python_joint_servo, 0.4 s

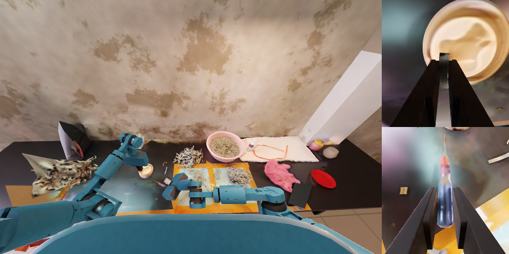R joints 136 -102 -8 62 27 -38 -144, 418 150 61, 31 57 -76, 88 -48 -1, 14. L joints -116 -94 113 -76 -7 101 -18, 535 340 75, 1 -1 -100, -10 -99 1, 8. Torso joints 345. Base. Camera 58 2 857, 76 0 -65, 0 -100 0
right.servo_j([2.373, -1.784, -0.139, 1.090, 0.463, -0.665, -2.513])
right.gripper.move(0.014)
left.servo_j([-2.025, -1.636, 1.968, -1.329, -0.126, 1.762, -0.309])
left.gripper.move(0.008)
torso.move(0.345)
base.move(0.000, 0.000, 0.000)

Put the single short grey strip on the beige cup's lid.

right.servo_j([2.400, -1.799, -0.173, 1.066, 0.510, -0.638, -2.536])
right.gripper.move(0.000)
left.servo_j([-2.037, -1.632, 1.976, -1.312, -0.135, 1.754, -0.307])
left.gripper.move(0.005)
base.move(0.000, 0.000, 0.001)
